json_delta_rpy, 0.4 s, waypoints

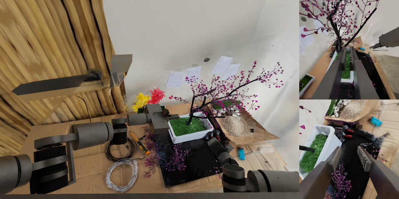R 389 -357 195, 59 -30 -75, -74 -58 -34, 31. L 503 -135 321, 26 -93 -27, -96 -27 1, 6. Base. Camera 77 -3 911, 68 0 -73, -1 -100 -1

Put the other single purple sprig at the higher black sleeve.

{"right": {"position": {"x": -0.2, "y": -35.3, "z": -55.0}, "rotation": {"roll": 5.7, "pitch": 19.8, "yaw": 17.9}, "grip": 0.38}, "left": {"position": {"x": 0.0, "y": 0.1, "z": 0.0}, "rotation": {"roll": 0.0, "pitch": 0.1, "yaw": 0.0}}, "base": {"forward": 0.0, "left": -0.1, "turn_left": 0.0}}
